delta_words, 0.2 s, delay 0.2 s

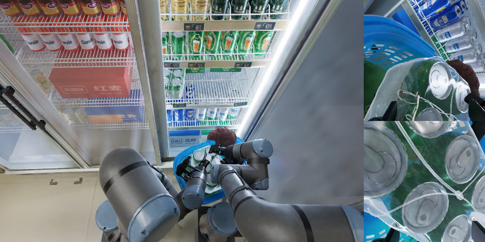R 196 1014 441, -45 86 26, -80 -51 31, 88. L 119 1000 398, 20 68 71, 49 -69 53, 88. Camera 984, 2 84 54, 100 -2 0

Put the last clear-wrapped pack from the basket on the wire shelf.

R left 4 up 78 away 1 tipaway 2 ccw 1 tipleft 1 L right 4 up 80 away 3 tipaway 4 cw 1
